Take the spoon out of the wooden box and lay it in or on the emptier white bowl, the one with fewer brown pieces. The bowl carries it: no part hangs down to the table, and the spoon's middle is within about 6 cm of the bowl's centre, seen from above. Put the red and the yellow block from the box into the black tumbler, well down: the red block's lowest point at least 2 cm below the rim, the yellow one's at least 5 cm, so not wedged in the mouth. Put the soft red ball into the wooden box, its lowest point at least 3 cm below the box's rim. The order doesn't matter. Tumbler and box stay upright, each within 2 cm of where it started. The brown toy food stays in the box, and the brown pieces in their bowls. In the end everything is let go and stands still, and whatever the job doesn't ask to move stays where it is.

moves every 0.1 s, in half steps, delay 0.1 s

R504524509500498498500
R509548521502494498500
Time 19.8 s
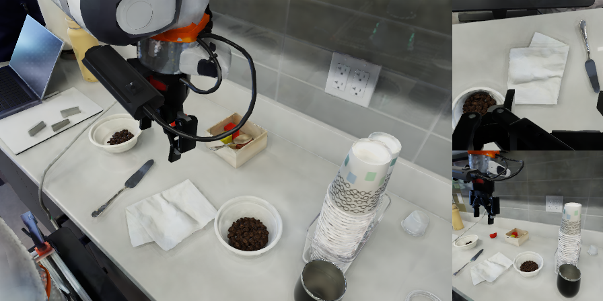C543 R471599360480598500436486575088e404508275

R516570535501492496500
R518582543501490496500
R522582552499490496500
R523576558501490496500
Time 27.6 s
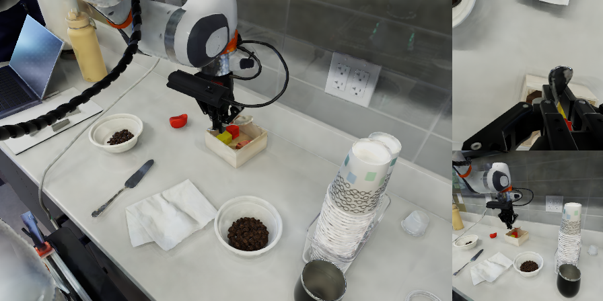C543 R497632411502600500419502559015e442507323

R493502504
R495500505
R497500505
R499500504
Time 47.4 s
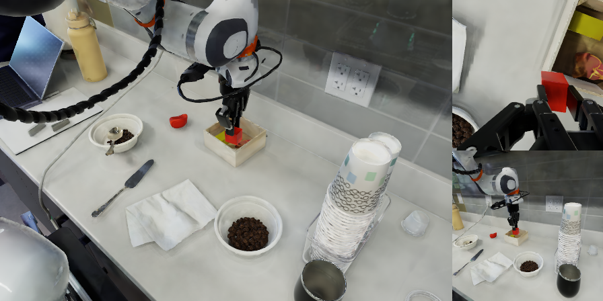C543 R506637413499600498546503589028e445511332

R504480409505472497490
R504478409505472497490
R504478411505472497490
R506478410506472499490
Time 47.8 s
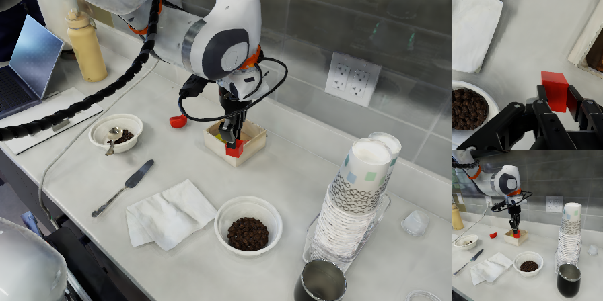C543 R506636400499600497535503594028e443507323

R507478412505472497490
R509478412505472497490
R509478412505472497490
R509478414505472497490
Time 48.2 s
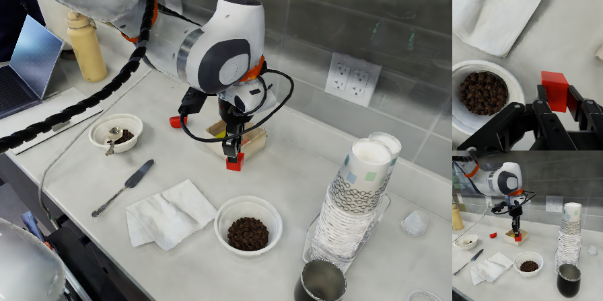C543 R506634386499600497523503597028e440504314

R511478413505472497490
R511478413507472496490
R511478413507472496490
R513476413507472496490
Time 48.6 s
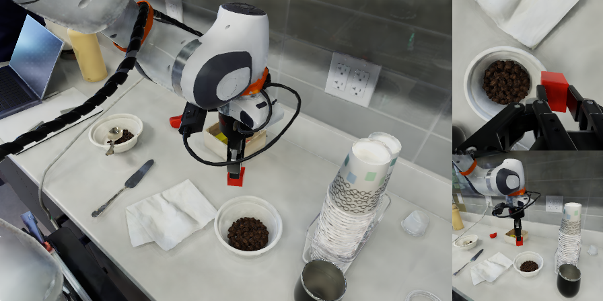C543 R507633373498600497510503599028e437502305

R516476414507472496490
R520476416505472497490
R522476415505472497490
R528476414505472497490
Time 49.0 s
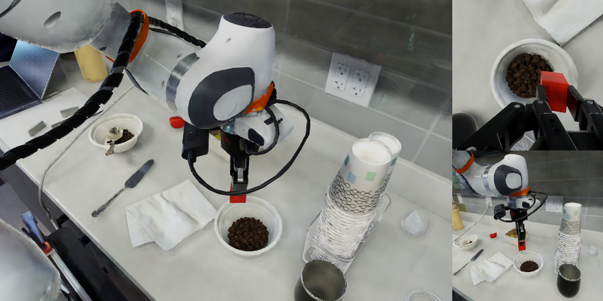C543 R508632362499600498499502600028e433502297

R530474413503470497490
R536474414504470499490
R541474417504470499490
R547474420504470499490
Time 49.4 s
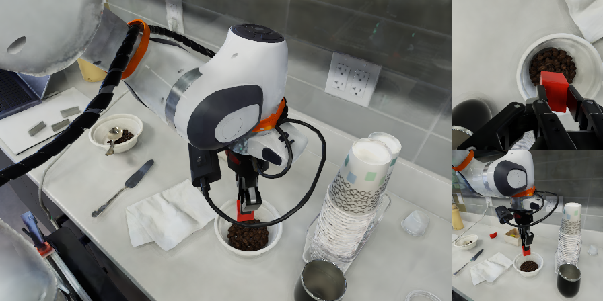C543 R511630349499600499486501599028e430502290

R554474420502470498490
R558476423502472498490
R565474426502474498490
R574474428500474498490
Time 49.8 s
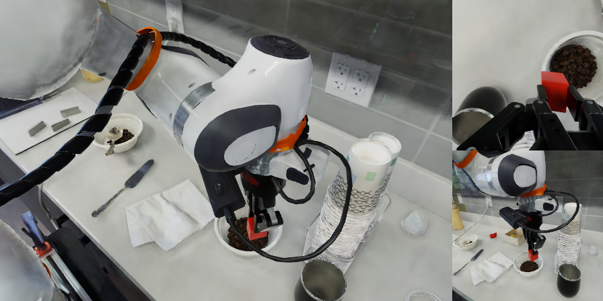C543 R517629337499600500471500596028e429503285

R583472430500476498490
R592472434498476498490
R598474437498476498490
R598480443496478499490
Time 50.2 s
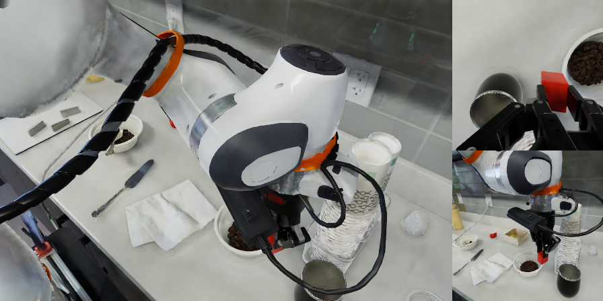C543 R525626328500600502460498592028e430503285

R594484454496482499490
R584486465496486501490
R567488479498490500490
R560488484498492500490
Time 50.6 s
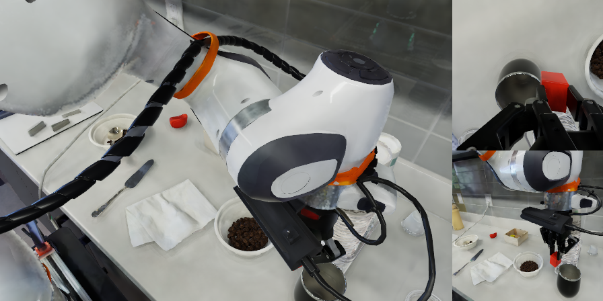C543 R534625322500600500453500588028e434503287

R555488490498492500490
R553488490500492502490
R552488492500494502490
R550486493
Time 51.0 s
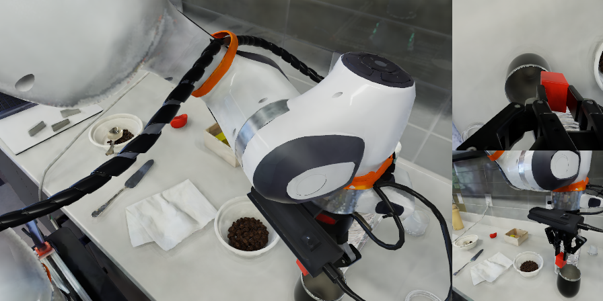C543 R537625320500600500451500587028e436503290

R550486493500494500490
R548486495500494500490
R544488496
R538488497
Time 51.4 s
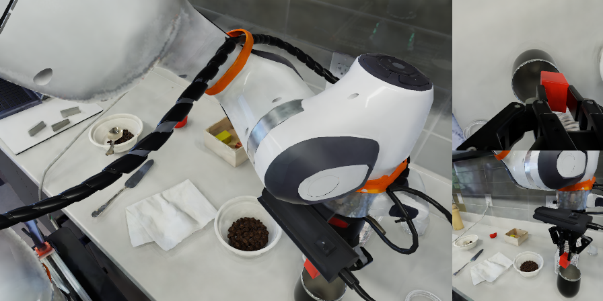C543 R540625319500600500449500586028e438503292

R535488500
R531488501
R530488504
R527488502
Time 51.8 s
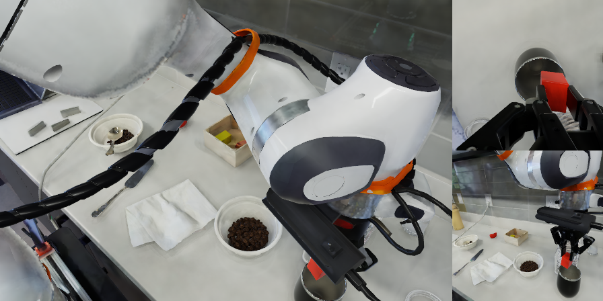C543 R541625319500600499449500586028e439503293

R527488502
R525488501
R518494500
R510498500
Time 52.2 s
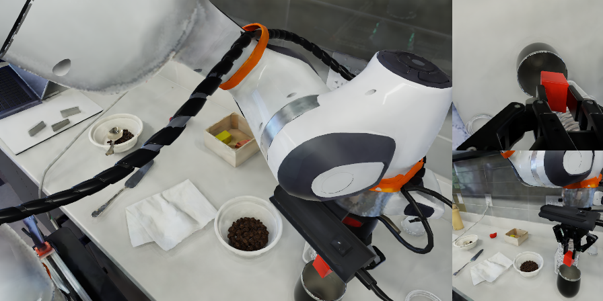C543 R544623319500600500448500586028e440503294

hold
hold
R496500501
R496498501
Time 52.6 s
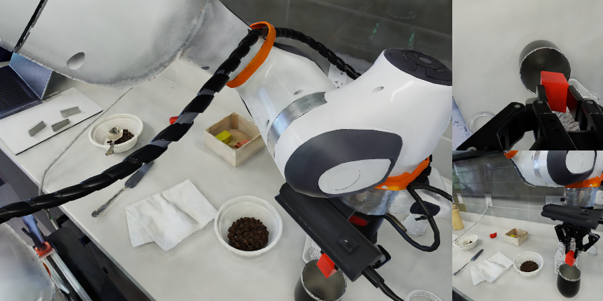C543 R545623319500600499448500585028e441503296

R496498501
R496498501
R496498501
R496498501
R496498501
R496498501
R500522498
R505546497
R505564497
R511576493
R513582495
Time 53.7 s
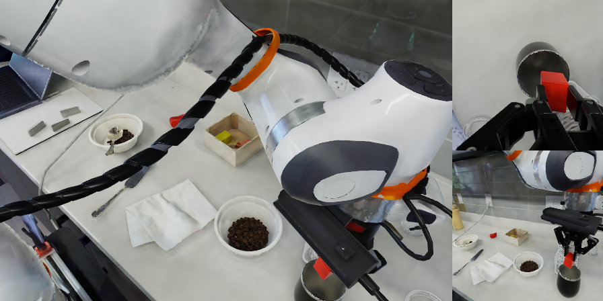C543 R544628319498600502448498586028e444503298

R513580495495498497490
R513576495495498495490
R511570495495498495490
R509566496
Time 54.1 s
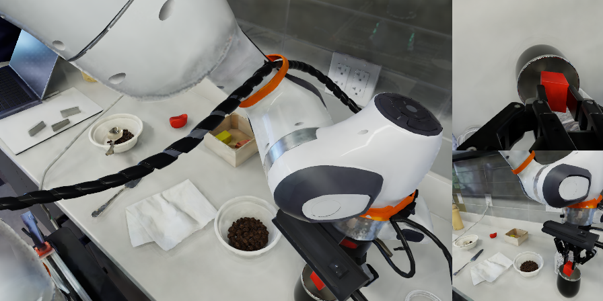C543 R544637319498600501448498586028e448505304

R507564496
R508562498
R506562499
R507550496497498497514
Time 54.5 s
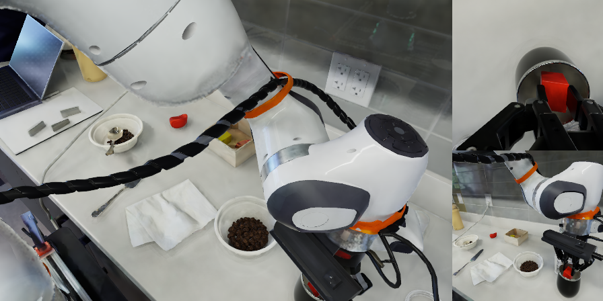C543 R544644319499600501448498586028e452506309

R507536494497498497508
R508524492497498497508
R508516492
R508512492
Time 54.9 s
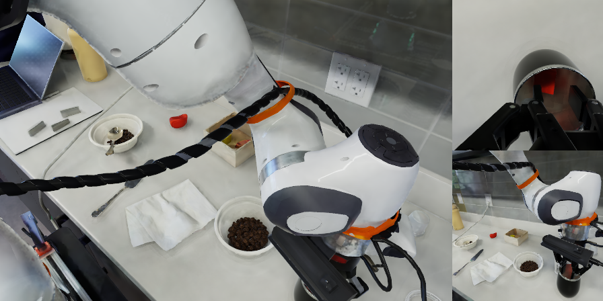C543 R544648319498600500448499585035e454508313

R509512494
R507512494
R503510495
R500508498
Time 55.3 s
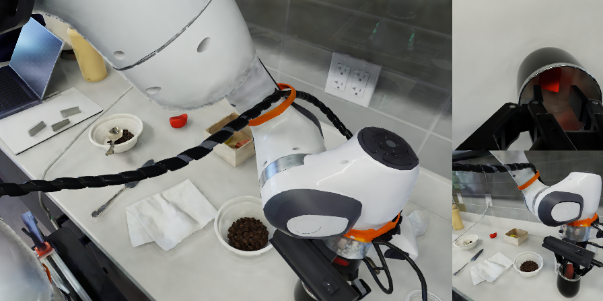C543 R545649318500600500447500585035e455508313

hold
hold
R496480501
R494462499
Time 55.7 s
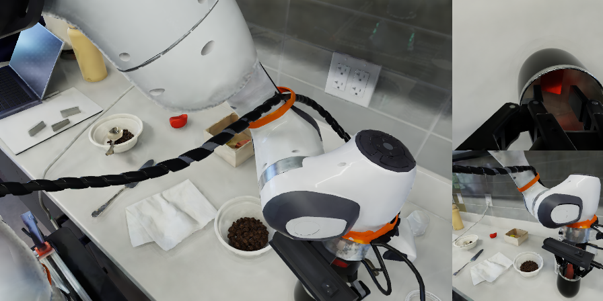C543 R545649318500600499447501585035e455508313

R492444500
R487430497
R483414498
R483402498
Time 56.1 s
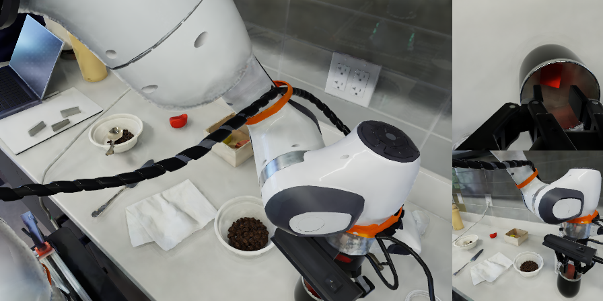C543 R546644318501600499446501584035e452506309

R479396505
R476394510
R461402519
R451412528
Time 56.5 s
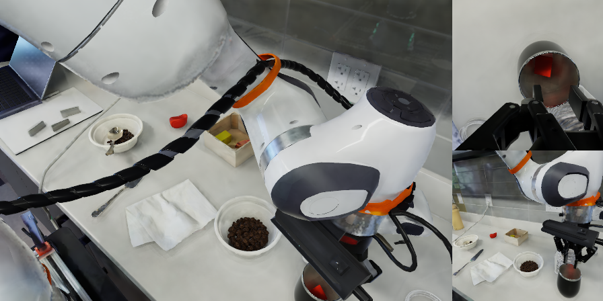C543 R544631320501600501446500584035e444504300

R439424536498502502500
R428436543
R422444544498500502500
R418450545
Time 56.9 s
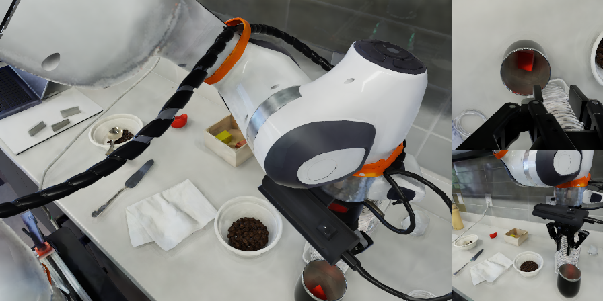C543 R538621327501600501445499584035e436502292

R423456548497500503500
R425464550
R431474557
R438482559494502501500
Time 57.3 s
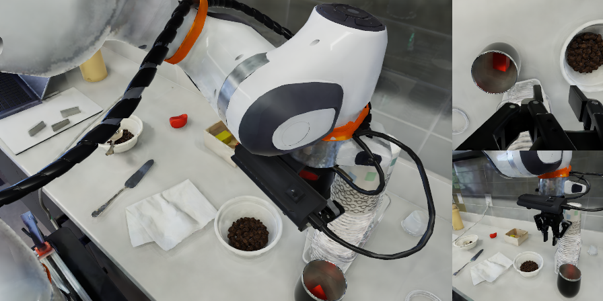C543 R529616337500600503444498583035e431502287

R442492562494500501500
R447498563494500501500
R451502564494500501500
R456506567
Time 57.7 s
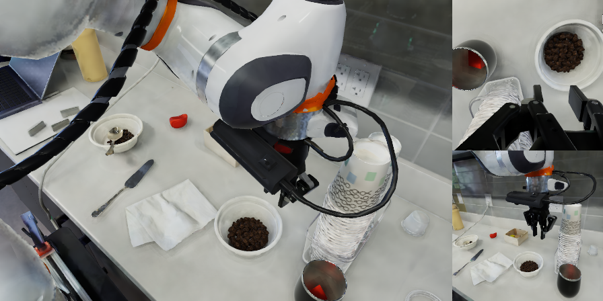C543 R522616348501600502442499581035e429502287

R461510572496500501500
R466516575
R471522578
R475526579497502503500
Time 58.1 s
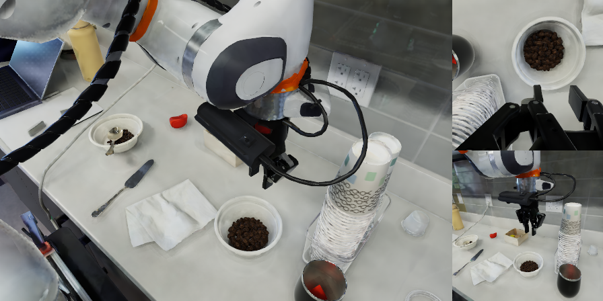C543 R516617359501600502439499580035e430502290

R480528583
R484526584496502501500
R489526587496502501495
R491526586496502501495
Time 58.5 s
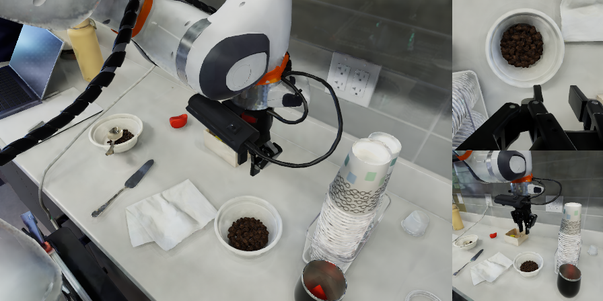C543 R512621370500600502438499578035e433502297

R491526586496502501495
R491526588
R489526589
R489526589494502499500
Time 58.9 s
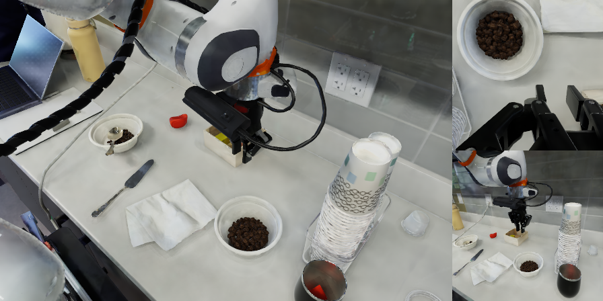C543 R509625383500600502436498577030e437503305

R489528589
R490528590
R490528590496502501500
R490528590
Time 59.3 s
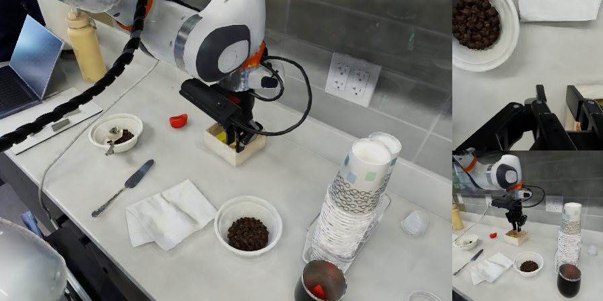C543 R507628393500600501435499576030e439504314

R490528590
R490528592496502499500
R488528593
R488528593496502499500
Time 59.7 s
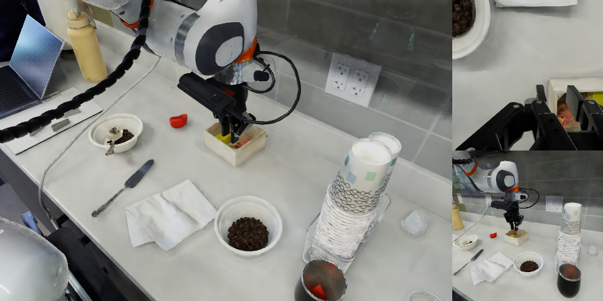C543 R504633407500600501434499575030e442507324

R486528593
R488528593498502498500
R488528593498502498495
R488528593496502499495
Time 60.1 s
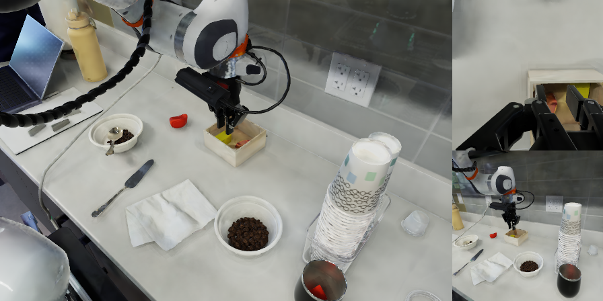C543 R501637419500600502432499573029e443511333

R489526589496502499500
R489524580
R490520566
R494512544494504501500
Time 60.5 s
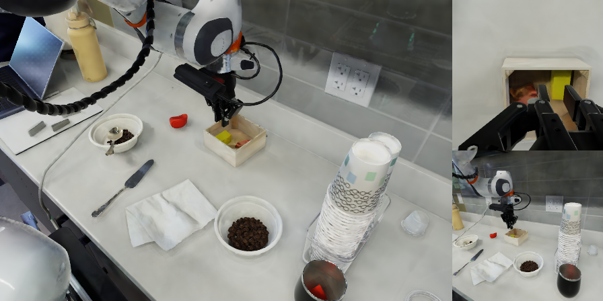C543 R499641431500600502431499572024e445515340

R494508536494504501500
R494504530494504501500
R492502526494504501500
R491502523494504501500
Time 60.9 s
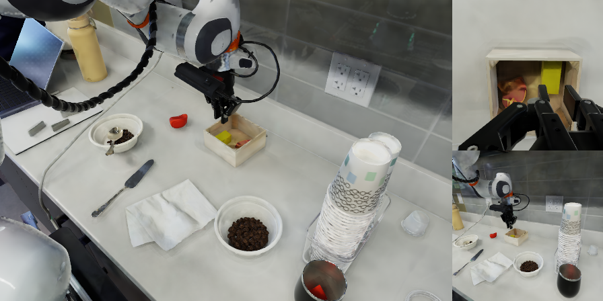C543 R498643436500600503431498572024e446518344

R490504521494504501500
R490504521492504502500
R490504521492504502500
R490502519492504502500
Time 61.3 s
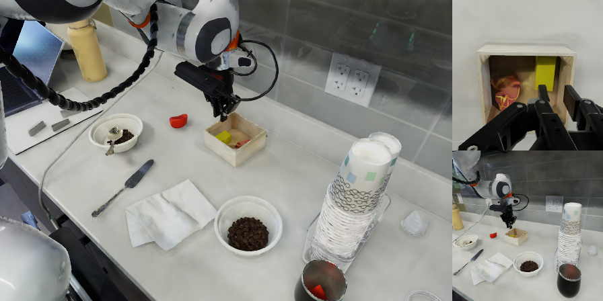C543 R498643439500600503430498571024e446520346

R491500512494504499500
R493498506494506499500
R494498501494506499500
R496496499494506499500
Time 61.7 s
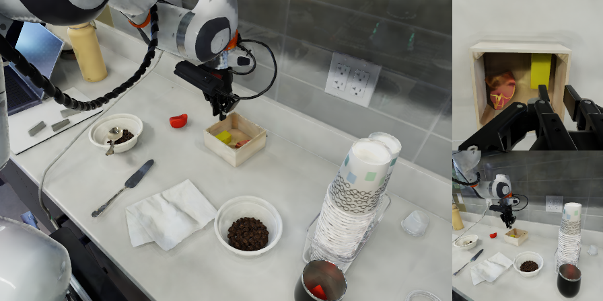C543 R497644440500600503430498571024e446521347

R496496499494504499500
R496496499494504499500
hold
R503500497
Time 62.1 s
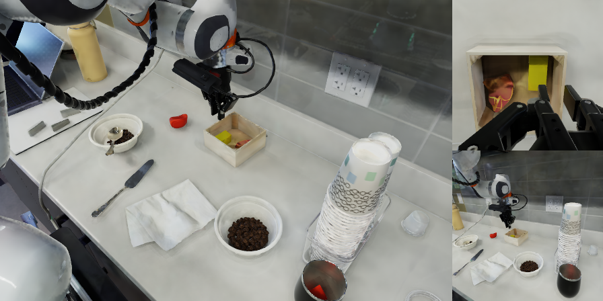C543 R496643441499600501432499573024e446521348

R507500496
R507502496
R505500497
R503500497
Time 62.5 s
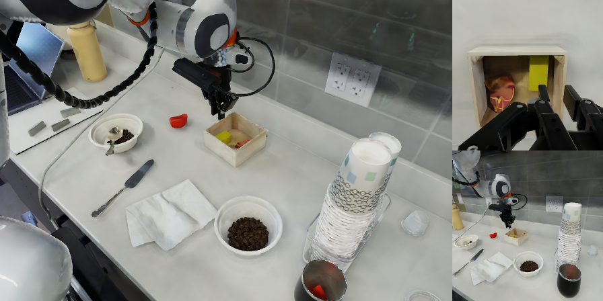C543 R497644440500600500432500573024e445521348

hold
hold
hold
hold
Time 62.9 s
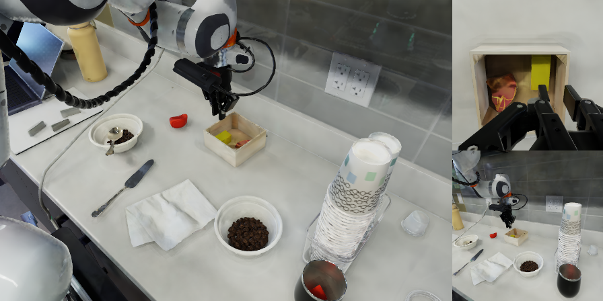C543 R497644440500600500432501573024e445522349

R487516515
R474534530500498502500
R473558533
R475576534
R484578530
R490572529
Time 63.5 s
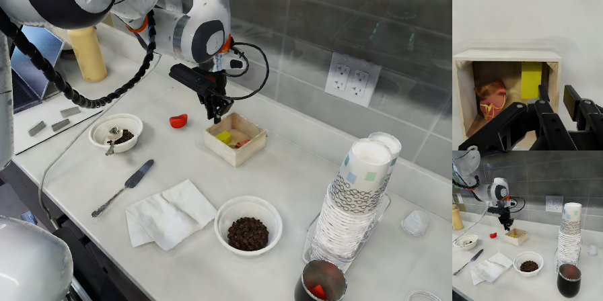C543 R493652443500600497431502572024e445525353

R492556528
R489544531
R490536527506500501500
R491534525506500501500
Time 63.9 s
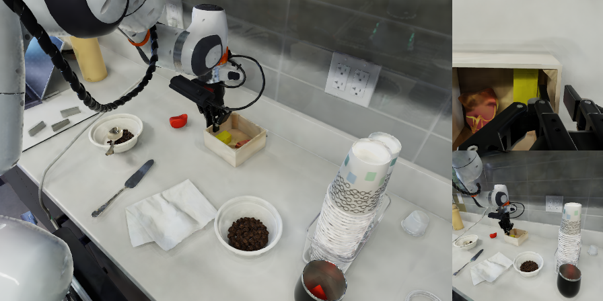C543 R492659444501600497430503572024e446529357

R496532517506500501500
R496532511507502503500
R500520502507502503523
R503510493507502503523
